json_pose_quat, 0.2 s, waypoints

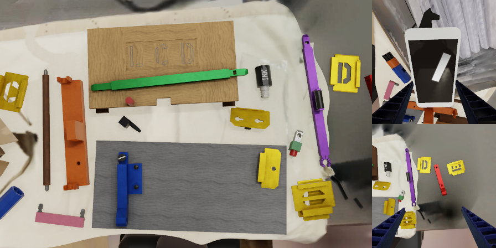R 329 -432 270, 42 0 -91, 0 -100 0, 103. L 286 480 128, 0 0 -100, 93 37 0, 78. Camera 304 1 749, 10 -3 -100, 0 -100 3
{"right": {"position": [0.329, -0.432, 0.270], "rotation": [0.001, -0.977, -0.001, -0.214], "gripper": 0.103}, "left": {"position": [0.286, 0.480, 0.128], "rotation": [0.000, 0.561, 0.828, 0.001], "gripper": 0.078}}

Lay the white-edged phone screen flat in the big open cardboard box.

{"left": {"position": [0.290, 0.507, 0.130], "rotation": [0.000, 0.503, 0.864, 0.001], "gripper": 0.036}}
